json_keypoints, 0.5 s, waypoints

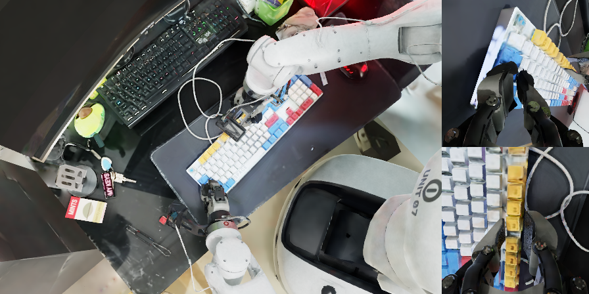R 446 -117 40, 13 42 -90, 96 -29 0, 22. L 444 62 41, 46 -65 -60, 8 -65 76, 0. Camera 379 167 1120, 7 -19 -98, -92 -39 0
{"right": {"points": [430.4, -167.5, 147.2, 426.5, -110.6, 39.6, 466.2, -122.7, 39.7]}, "left": {"points": [389.0, 140.4, 113.3, 444.5, 55.4, 48.5, 442.9, 68.3, 33.3]}}

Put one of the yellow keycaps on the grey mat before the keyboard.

{"right": {"points": [427.9, -166.3, 147.2, 434.2, -112.7, 39.6, 453.3, -118.5, 39.7]}, "left": {"points": [388.6, 141.5, 110.4, 443.5, 57.2, 44.3, 441.8, 70.2, 29.2]}}
